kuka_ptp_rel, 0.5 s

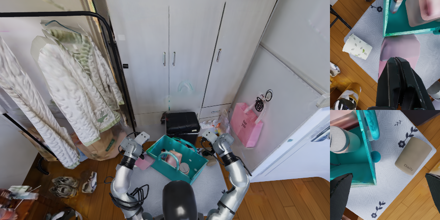R joints -129 -65 90 28 38 72 83, 341 -196 258, 25 22 -94, 64 -77 -1, 81. L joints -139 58 -104 32 -54 74 -74, 338 168 260, 24 -29 -93, -67 -74 6, 0. Camera -68 68 1039, 67 -3 -74, -4 -100 1

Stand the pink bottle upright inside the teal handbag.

R: PTP_REL {A1 -2.88, A2 -0.35, A3 4.77, A4 -0.31, A5 5.28, A6 -0.90, A7 -3.16}
R: GRIP(81.8)
